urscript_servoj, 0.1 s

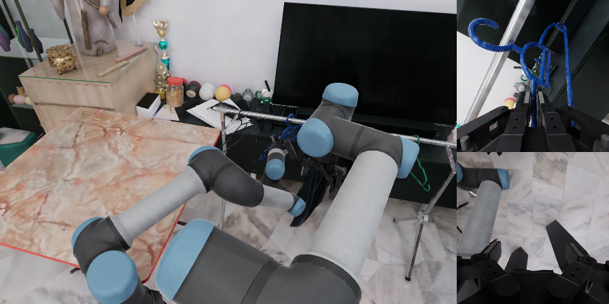R joints -204 -117 116 -89 -89 17, 329 -245 1069, 0 1 -100, -65 -76 -1, 85. L joints -221 -10 53 -208 -50 50, 880 -133 779, 98 -1 -20, -18 -50 -85, 8. Camera -327 -107 1710, 75 14 -65, 18 -98 0
servoj([-3.5531, -2.0377, 2.0208, -1.5517, -1.5595, 0.2991]) # right
rq_move(0) # right
servoj([-3.8642, -0.1689, 0.9211, -3.6248, -0.8745, 0.8646]) # left
rq_move(230) # left

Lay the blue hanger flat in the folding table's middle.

servoj([-3.8666, -0.1868, 0.9433, -3.6362, -0.8719, 0.8638]) # left
rq_move(255) # left
